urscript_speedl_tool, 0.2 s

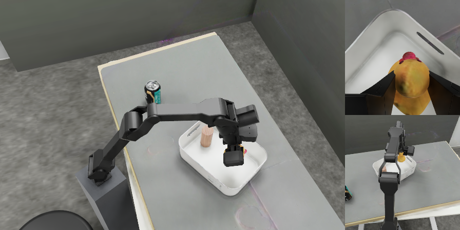R 227 1058 581, 40 92 -4, -8 0 -100, 29. Camera 1217, 0 83 56, 100 0 0

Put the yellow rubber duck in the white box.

speedl(in_tool([-0.007, 0.000, 0.003, 0.02, -0.06, 0.00]), a=5)
rq_move(186)
